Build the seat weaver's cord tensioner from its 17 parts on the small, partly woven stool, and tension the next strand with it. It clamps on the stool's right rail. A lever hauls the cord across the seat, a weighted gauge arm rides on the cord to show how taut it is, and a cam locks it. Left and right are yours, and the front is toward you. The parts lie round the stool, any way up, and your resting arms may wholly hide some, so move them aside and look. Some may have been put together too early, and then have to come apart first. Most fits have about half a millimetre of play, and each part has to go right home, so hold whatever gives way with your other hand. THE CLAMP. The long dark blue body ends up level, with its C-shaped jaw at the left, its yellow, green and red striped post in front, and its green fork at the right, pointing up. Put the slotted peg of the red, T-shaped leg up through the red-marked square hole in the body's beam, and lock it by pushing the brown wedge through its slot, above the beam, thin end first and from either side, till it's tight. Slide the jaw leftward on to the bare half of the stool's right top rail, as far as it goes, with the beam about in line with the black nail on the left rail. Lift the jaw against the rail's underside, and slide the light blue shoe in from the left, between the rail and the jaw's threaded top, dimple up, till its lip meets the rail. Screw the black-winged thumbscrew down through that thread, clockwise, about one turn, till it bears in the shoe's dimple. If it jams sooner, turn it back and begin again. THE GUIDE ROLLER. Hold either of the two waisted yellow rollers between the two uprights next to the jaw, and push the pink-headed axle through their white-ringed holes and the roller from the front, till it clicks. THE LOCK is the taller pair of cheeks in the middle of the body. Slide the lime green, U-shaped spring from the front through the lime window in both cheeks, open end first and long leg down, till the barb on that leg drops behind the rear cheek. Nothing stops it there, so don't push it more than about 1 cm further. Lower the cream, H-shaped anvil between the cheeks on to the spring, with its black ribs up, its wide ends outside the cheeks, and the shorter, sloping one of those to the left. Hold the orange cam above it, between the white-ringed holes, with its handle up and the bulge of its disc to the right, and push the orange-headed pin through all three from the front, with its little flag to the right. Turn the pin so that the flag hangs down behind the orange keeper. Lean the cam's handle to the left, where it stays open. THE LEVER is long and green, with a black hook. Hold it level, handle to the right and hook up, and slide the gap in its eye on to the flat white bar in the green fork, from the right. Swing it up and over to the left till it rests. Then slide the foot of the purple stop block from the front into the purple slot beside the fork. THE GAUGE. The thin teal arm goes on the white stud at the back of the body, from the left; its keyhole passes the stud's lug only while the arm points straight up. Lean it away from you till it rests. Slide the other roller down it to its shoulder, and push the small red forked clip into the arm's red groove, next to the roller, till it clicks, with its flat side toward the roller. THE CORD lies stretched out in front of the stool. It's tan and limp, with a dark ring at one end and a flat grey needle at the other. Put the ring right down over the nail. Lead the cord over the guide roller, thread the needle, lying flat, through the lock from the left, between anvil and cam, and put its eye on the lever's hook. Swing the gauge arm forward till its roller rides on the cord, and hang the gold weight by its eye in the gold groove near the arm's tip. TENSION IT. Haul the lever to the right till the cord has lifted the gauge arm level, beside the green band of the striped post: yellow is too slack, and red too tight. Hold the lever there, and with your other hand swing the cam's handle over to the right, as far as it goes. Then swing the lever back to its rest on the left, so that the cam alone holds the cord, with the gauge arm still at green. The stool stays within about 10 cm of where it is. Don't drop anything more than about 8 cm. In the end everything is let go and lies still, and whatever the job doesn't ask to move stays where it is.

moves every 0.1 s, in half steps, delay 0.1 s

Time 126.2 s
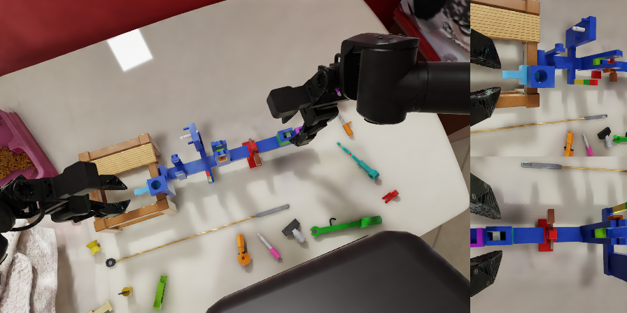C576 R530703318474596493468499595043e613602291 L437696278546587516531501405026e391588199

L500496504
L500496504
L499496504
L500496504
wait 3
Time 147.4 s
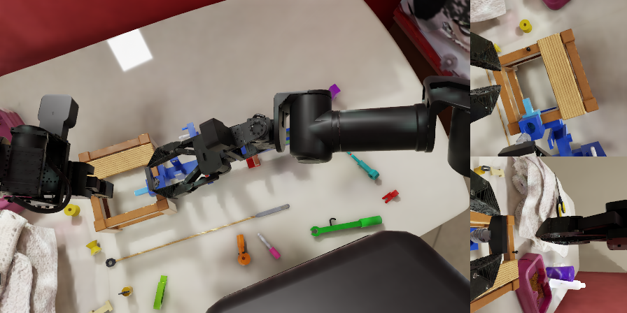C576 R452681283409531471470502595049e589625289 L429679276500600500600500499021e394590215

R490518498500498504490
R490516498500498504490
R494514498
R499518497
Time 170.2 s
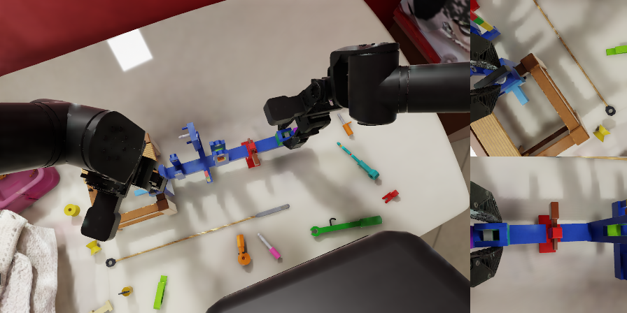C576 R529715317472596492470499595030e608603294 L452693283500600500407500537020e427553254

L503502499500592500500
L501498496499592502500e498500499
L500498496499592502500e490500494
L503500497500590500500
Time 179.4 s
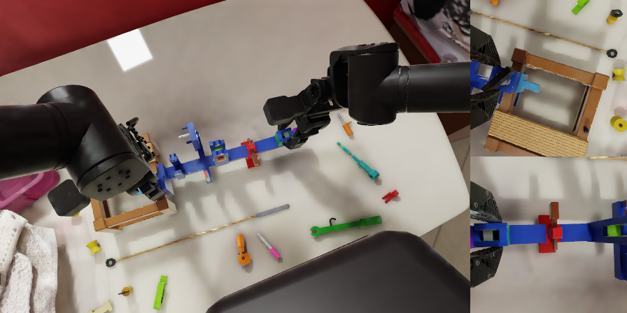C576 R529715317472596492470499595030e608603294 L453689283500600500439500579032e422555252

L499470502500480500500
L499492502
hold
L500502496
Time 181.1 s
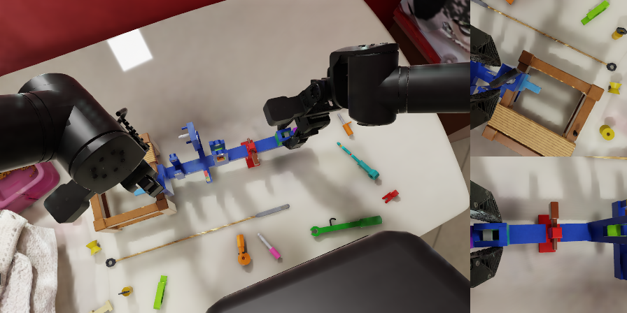C576 R528715317472596493470498595034e608603294 L452684284500600500430500571032e421552249

R505500504500500500506
R503500503
hold
hold
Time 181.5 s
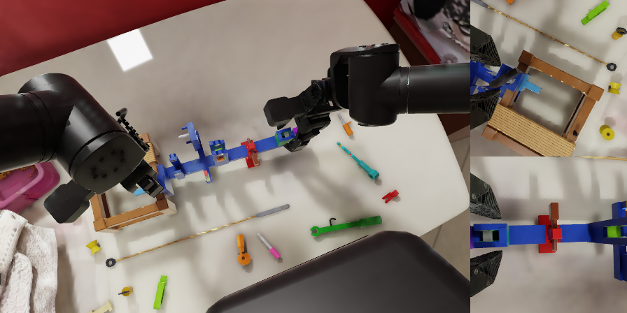C576 R529715317472596493470498595043e609602294 L452684284500600500430500571032e421552249

hold
R506480502
R509460505498500499500
R511438511
R508426512
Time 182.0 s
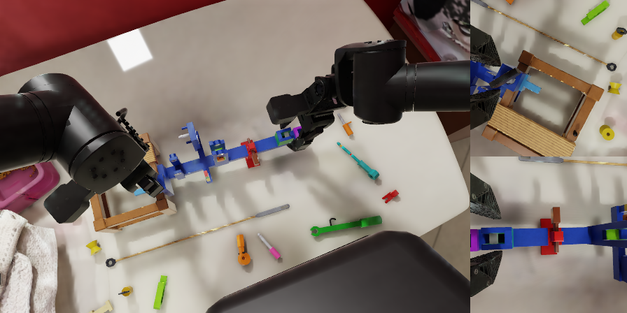C576 R530711317473596491470500595043e610600294 L452684284500600500430500571032e421552249

R505450510
R499480508
hold
hold
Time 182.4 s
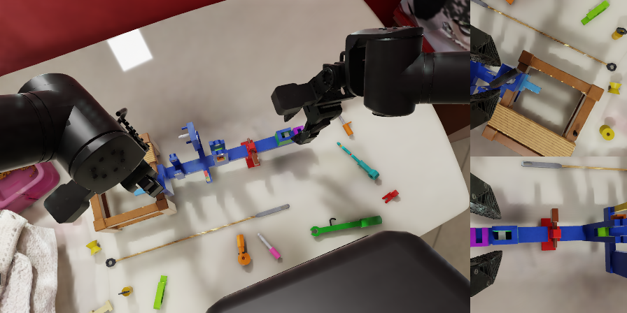C576 R531703318472596492470499595043e613596293 L452684284500600500430500571032e420554249

hold
Le481522493
Le463544486
L507500505e457558483
L505500504e458564482
Le459570480
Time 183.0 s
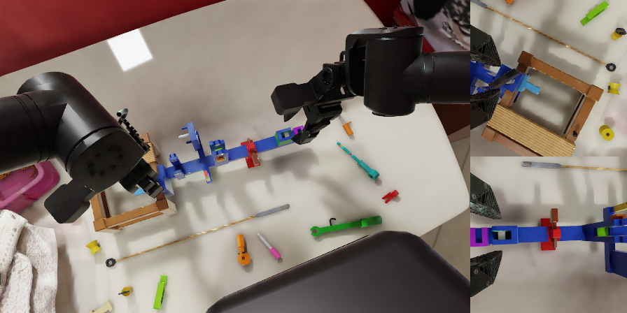C576 R531703318472596492470499595043e613596293 L453684283500600500430500572032e415561247

L495500502e460578476
L493498502e463586475
L491498501e465590474
L489498502e472594472
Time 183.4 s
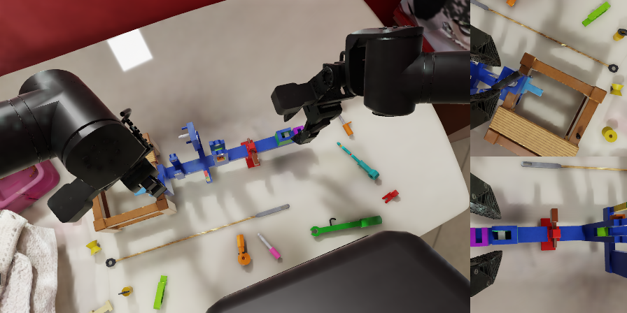C576 R531703318472596492470499595043e613596293 L454684283501600500431501572032e410571245

L485500501e478596472
L485500499e485598473
L484498498e491602473
L483498500e499604474
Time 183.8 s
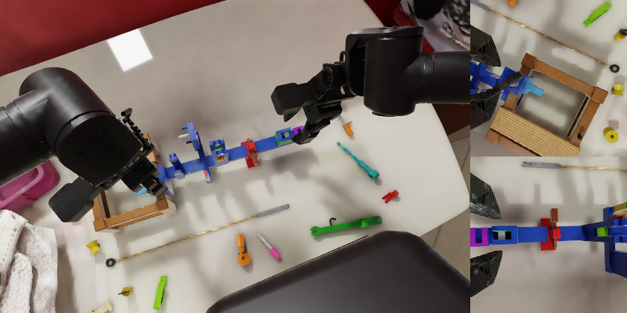C576 R531703318472596492470499595043e613596293 L454684284501600500431501572032e407585242

L484500498
L486500497
L485498501e502546488
L491498501e504542491
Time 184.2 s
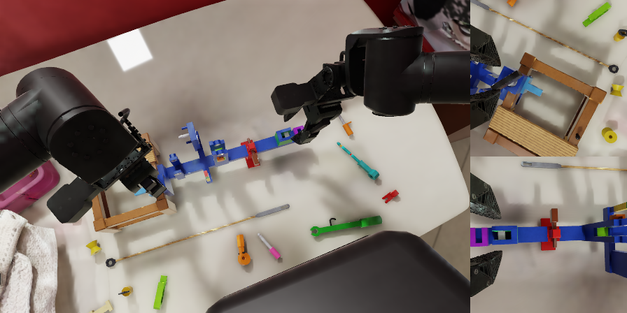C576 R531703318472596492470499595043e613596293 L453684284500600500430500572032e407591240

hold
L496500499
L493498502
L496500500
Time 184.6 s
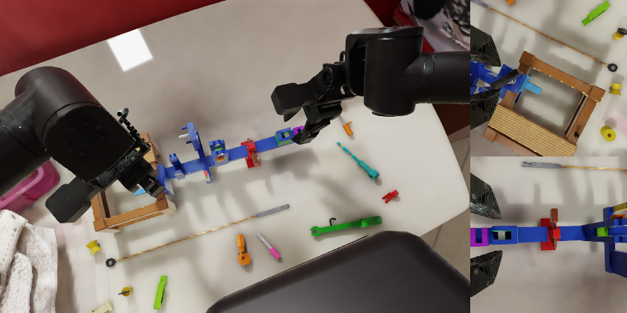C576 R531703318472596492470499595043e613596293 L453684284500600500430500571032e407595239

hold
hold
hold
hold
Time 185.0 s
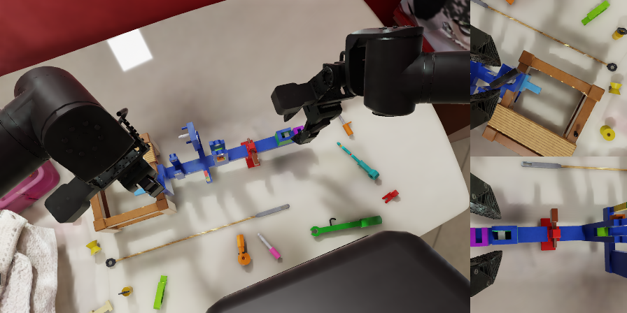C576 R531703318472596492470499595043e613596293 L453684284500600500430500571032e407595239

hold
R501476481497514497490 L493472495503484497500
R504452461491526495490 L488444493506470496500
R496462445491530496492 L473446498508462497500
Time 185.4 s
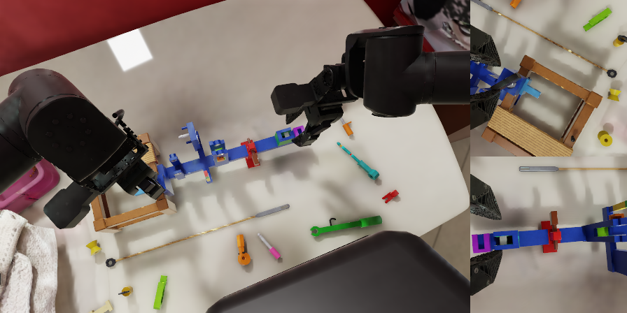C576 R532700315474596491477502597039e614596293 L453681282502600501425501566032e405594237

R498490439491532495500 L472464494510464497500e463444451
R498504450493518495500 L479482492505478498500e475458465
R496510449493516497500 L480484490504480500500
R496516438491526496500 L483482489506472496500
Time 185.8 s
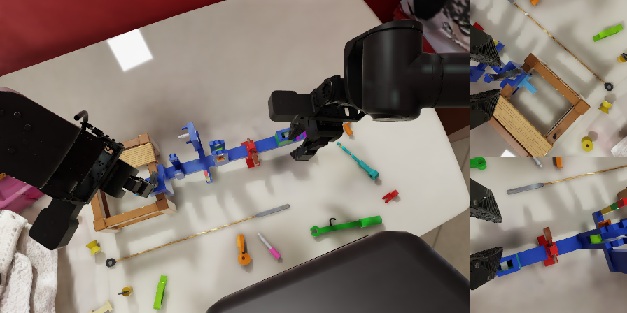C576 R531697305475596492496508600034e614598292 L449674281504600506412500548032e399585229

R497516441491522496500 L481486488505476498500
R497518441491520496500 L483488489505478498500
R497520435491526495500 L484486487506472496500
R500520440491522495500 L483488489504476495500
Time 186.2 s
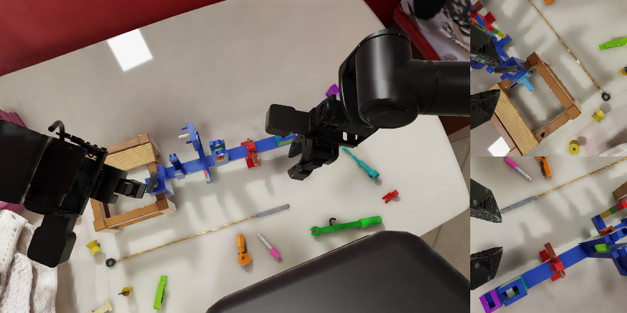C576 R531700292476597491516513598034e613604290 L445671278505599511404501528032e395584219

R500522440491520495500e499520491 L484490487504478495500
R500524434491526495500e502520488 L484488487506472496500
R502522439491522495500 L484490487505476498500
R503524437490522494500 L484492485503478497500
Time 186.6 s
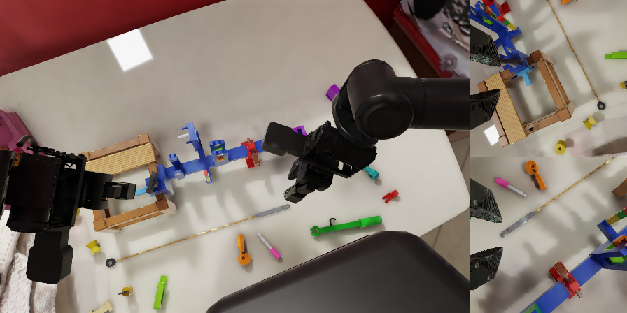C576 R530703282478597490530517594034e613609288 L442669277505599515401503513032e392583210

R499526431490524494500 L483490483504472495500
R503524432489520496500 L484492485504476495500
R503524431489522496500 L486492486504476495500
R503528431491526495500 L484490485506472496500
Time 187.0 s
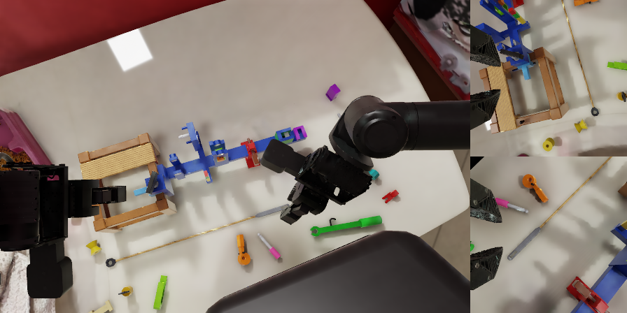C576 R528707270478597488548521585034e614614284 L438667274505598520400506493032e391583199

R505528431490520494500 L484490485506476496500
R503528431490520494500 L485492483504478495500
R499532431490524494500 L484490485506474496500
R500532427490522494500 L484492487505476498500
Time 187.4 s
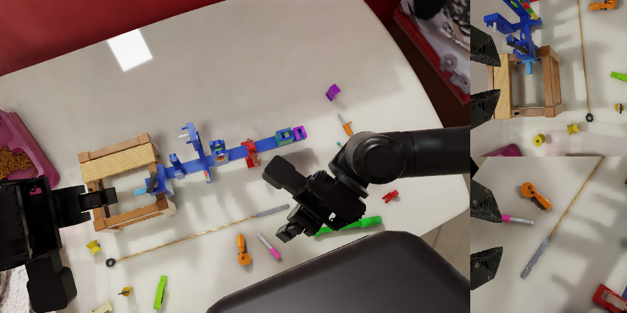C576 R528712259479597487561524576034e615618280 L434665272504597524403509478032e391583190

R500544438491518495500 L486492486504476495500
R496556445493516497500 L484492485504474495500
R496562449493514495500 L483492483504476495500
R500538466495508496500 L482492480504470495500
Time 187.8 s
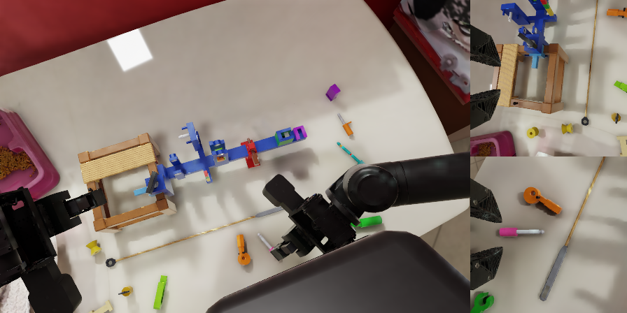C576 R527721249480597485571525566034e615624274 L430663269501596528409513461032e392582180

R502514484 L477490481507464494500
R503504499 L476492478507464494500
L476492478507462494500
L476490478507462492500
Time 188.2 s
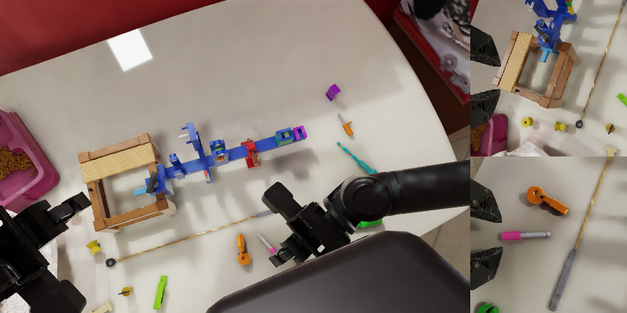C576 R527724246481597483573526564034e614627272 L425661266497595532422518440032e396581169

L477492476507464492500
L476492478507462494500
L478494479507462494500
L478496479507462494500
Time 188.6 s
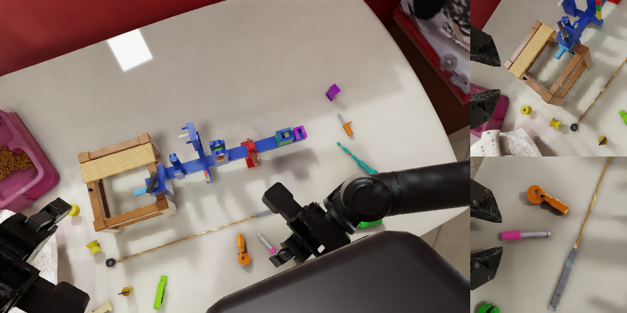C576 R527724246481597483573525564034e614627272 L418659262491593536445526420032e401580157

L477496481507462492500
L477500482507464492500
L476504484507464494500
L488504491503480497500
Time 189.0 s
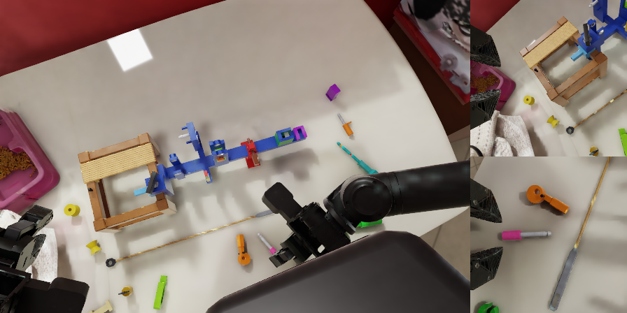C576 R527724246481597484573525564034e614627272 L412658258484591538470532410032e404579152

L496512499503490497500
L493516502503490497500
L494518500501490498500
L497516503501492498500
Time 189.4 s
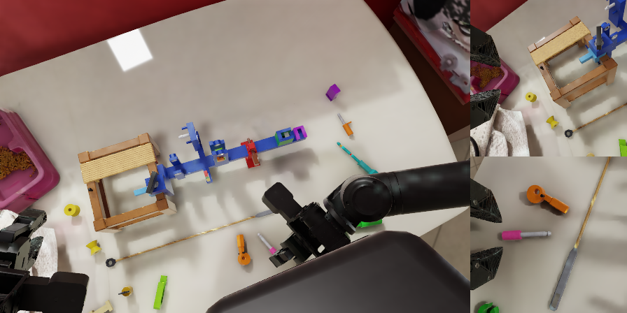C576 R527724246481597484573525564034e614627272 L411660258483591538477534409032e405580151

L499516502501492498500
L496516500501492498500
L497516501501494498500
L497510501
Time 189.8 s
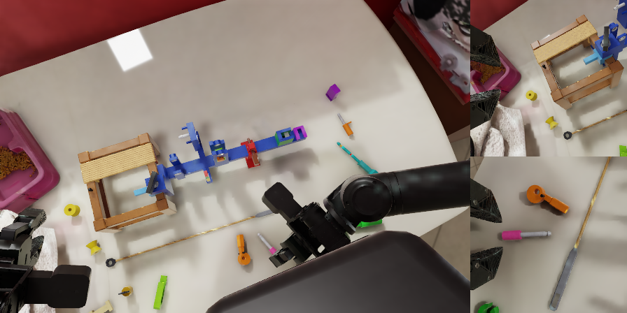C576 R527724246481597484573525564034e614627272 L409663258481591538483535408032e404580153

L502506501
hold
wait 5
R498520495
R495540490499498502500
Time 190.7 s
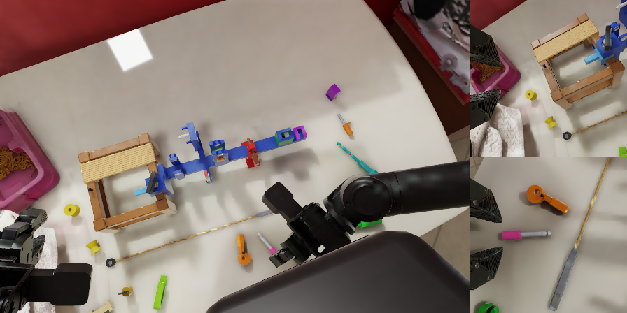C576 R526726246481597484573525564034e613628272 L410664258481591538484535408032e403580154

R496540483
R496534488
R495528492
R495526492
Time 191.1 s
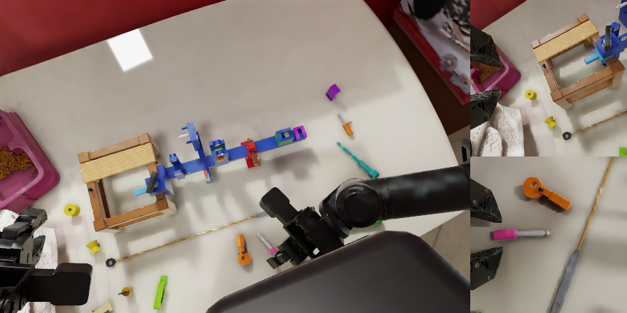C576 R526733244480597483572526564034e611630271 L410664258481591538484535408032e403580154

R497514492
R500504496
R503502497500500500466
R503502497500500500466
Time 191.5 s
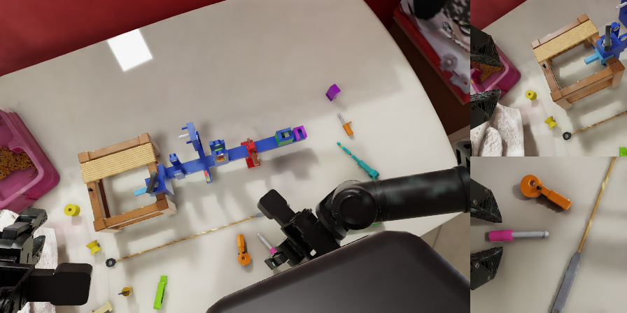C576 R525734244480597484572526564025e610631270 L410664258481591538484535408032e403580154

R503504497498500499475
R503502497498500499486
R505502498501498498486
R505502498501498498486
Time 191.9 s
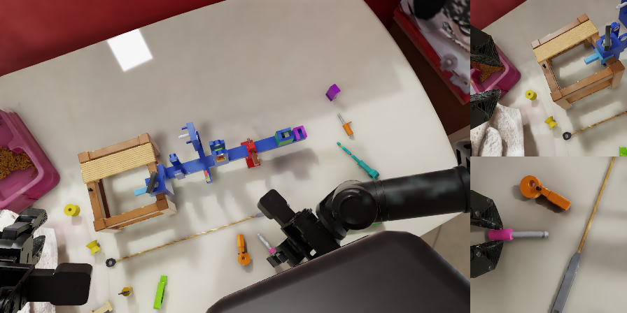C576 R524734244479596483572526564015e610631270 L410664258481591538484535408032e403580154

R505482498
R503462499
R497448503
R495448507
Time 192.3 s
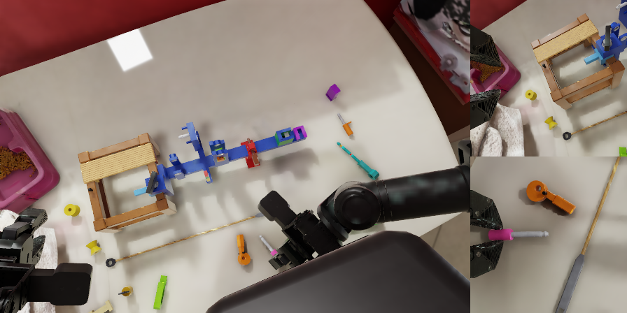C576 R525729243481597483572526565015e611630271 L410664258481591538484535408032e403580154

R498468506
R498488506
R500496504
R499496504
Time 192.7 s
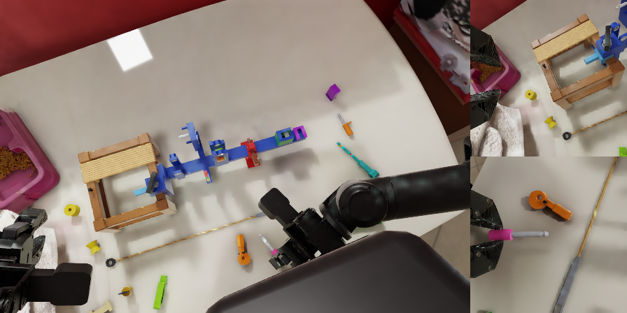C576 R525725243481597483572526565015e612629272 L410664258481591538484535408032e403580154

hold
hold
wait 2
R509476514501506496490 L501486496503488497507
R520452527502510494490 L503474493506476496507
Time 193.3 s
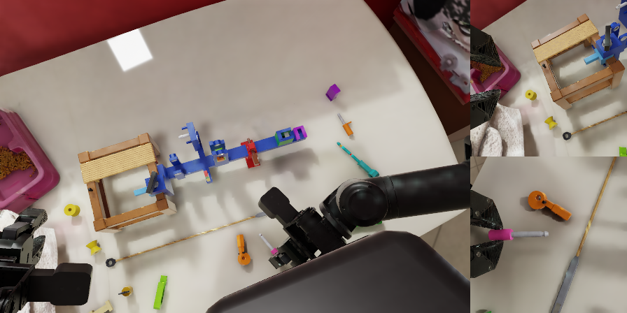C576 R526723244482597483573525564015e613627272 L410663258481591538487536408033e403581153

R517450532504510495490 L503474493506478496505
R528472545505510493490 L504490495504478495500
R537488555505512493490 L502502494505474493500
R543496562505514491490 L508508497505478493500
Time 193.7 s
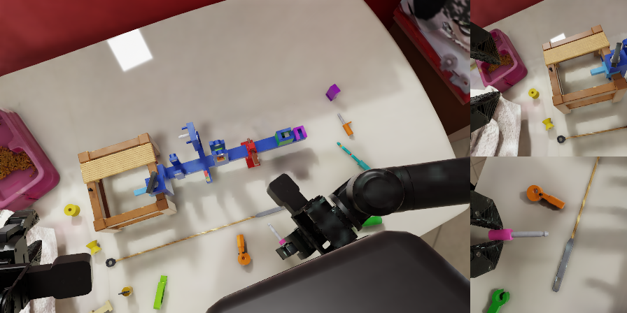C576 R530716251484598486578521559015e617623273 L409661257477590537503539408038e403581154

R543500560505514491490 L506514496506478496500
R544504564505514491490 L506516496506476496500
R543504562504514491490 L512520492503478493500
R543506562505514491490 L508522495503478493500
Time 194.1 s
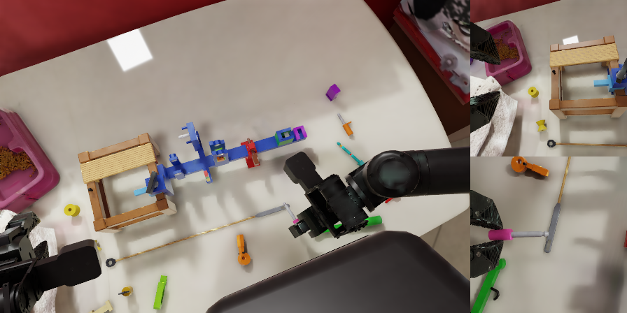C576 R540716264490599491585514551015e622617274 L410664255474589536523542412038e399584162

R544510564506514490490 L505520498504476495500
R543510560504514491490 L507518498506478496500
R539512560505512491490 L507520498506478496500e482510553
R543518562505512491490 L504518500506476496500
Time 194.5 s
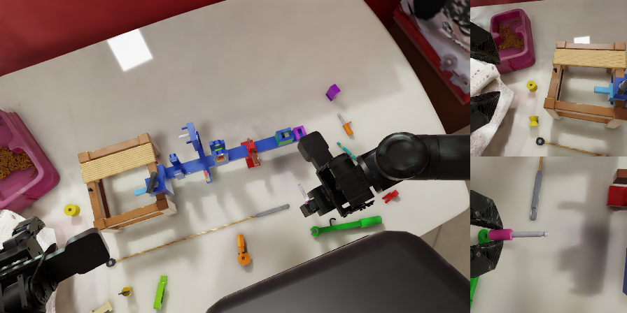C576 R547718274495600494589507544015e624614275 L411669254471589534538543418038e395586170

R540518556505512491490 L500506511510480497500
R533536547503512493490 L494506510514478492500
R517530524501506496490 L492500514510482495500
R504514506 L498494516503488503500e484444558
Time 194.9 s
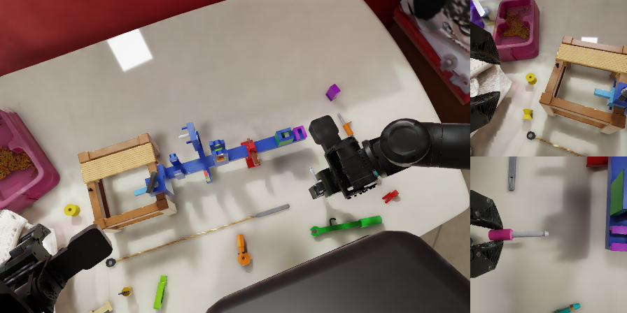C576 R554723284499600497593501537015e624613275 L412673252471590533551544426038e394586176

R507528509501502498490 L496500516504482506500e477382622
R514546518501506496490 L499506515506476502500e483392611
R512542509 L496514505508460497500e489418594
R503532497 L487520501510446497500e495450573
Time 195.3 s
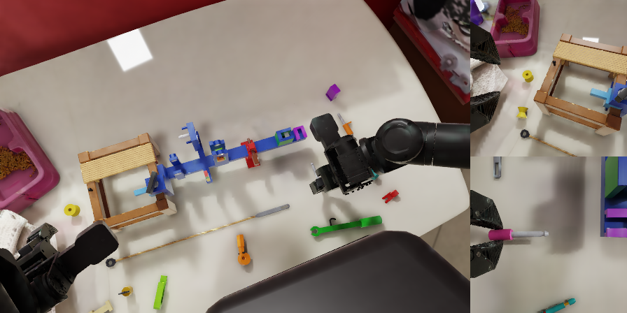C576 R556729288501600499594499535015e622615276 L414676253471590533557544431038e391578187

R500528494 L482530497510444497500e498482549
R501528496 L488542491507454494500
R500518496 L498546489505462491500
R500508494 L501544487505462491500
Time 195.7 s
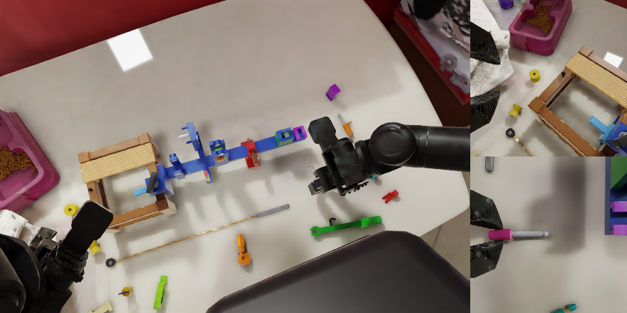C576 R556733288501600498594499535015e620617276 L412682253464589528577545455038e391575194

R501504496 L502544488505462493500
R501504496 L502544488507464494500
R501504496 L502544490507464492500
R501504496 L503544486505462491500
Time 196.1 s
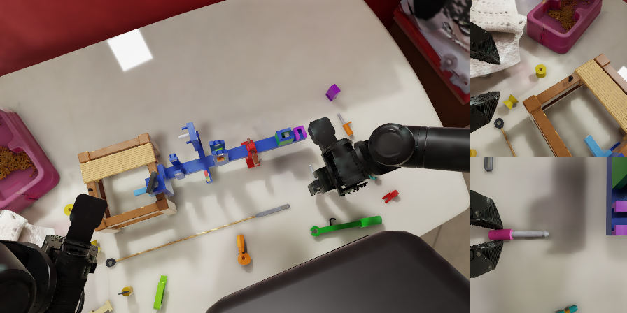C576 R556734287501600498594499535015e620618275 L413691251462590522589542483038e391578197

L500544489507462492500
L502544490507464492500
L501546487505464493500
L502546490505464493500
